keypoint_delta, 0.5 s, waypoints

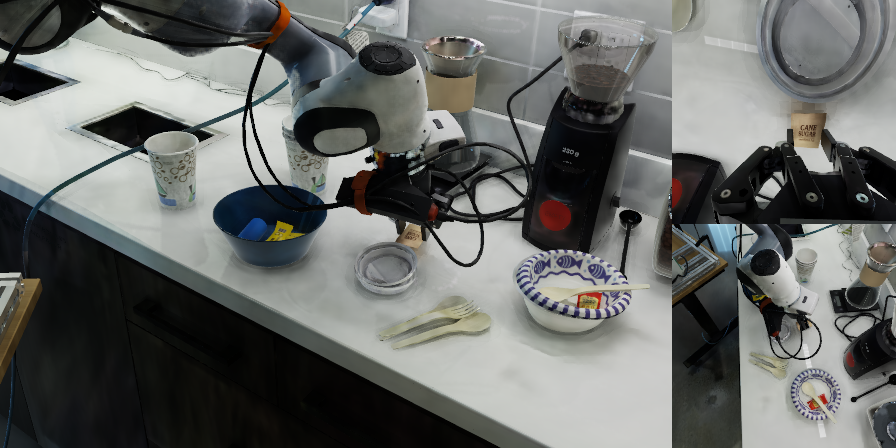R 125 640 1037, 18 93 32, -89 1 45, 39. Camera 672, 0 52 85, 100 0 0

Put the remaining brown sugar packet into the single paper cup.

R493478498492501500500500496
